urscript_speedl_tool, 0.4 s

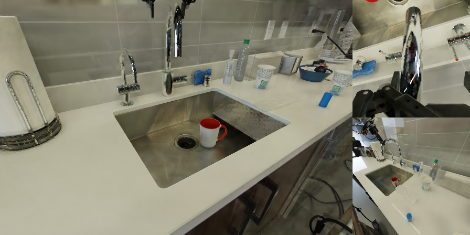R -26 9 602, -7 93 37, -98 1 -22, 84. Camera 336, 1 52 86, 100 -2 0

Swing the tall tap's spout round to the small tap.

speedl(in_tool([-0.043, 0.101, 0.021, 0.19, -0.01, 0.44]), a=5)
rq_move(0)
